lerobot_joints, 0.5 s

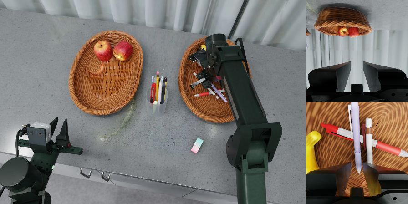R joints 12 152 142 -64 5 -24, 560 -142 28, 28 -4 -96, -56 80 -20, 21. L joints 20 38 8 18 20 5, 284 292 159, 98 0 -19, 0 100 -1, 25. Camera 93 10 775, 42 5 -90, 14 -99 1
{"right_j1.pos": 11.7, "right_j2.pos": 152.2, "right_j3.pos": 142.4, "right_j4.pos": -64.2, "right_j5.pos": 5.5, "right_j6.pos": -24.3, "right_grip.pos": 25, "left_j1.pos": 20.0, "left_j2.pos": 37.9, "left_j3.pos": 7.8, "left_j4.pos": 18.2, "left_j5.pos": 19.5, "left_j6.pos": 5.0, "left_grip.pos": 29}

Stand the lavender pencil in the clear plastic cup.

{"right_j1.pos": 11.7, "right_j2.pos": 152.0, "right_j3.pos": 140.7, "right_j4.pos": -62.1, "right_j5.pos": 5.6, "right_j6.pos": -24.2, "right_grip.pos": 25, "left_j1.pos": 20.0, "left_j2.pos": 37.9, "left_j3.pos": 7.8, "left_j4.pos": 18.2, "left_j5.pos": 19.5, "left_j6.pos": 5.0, "left_grip.pos": 30}
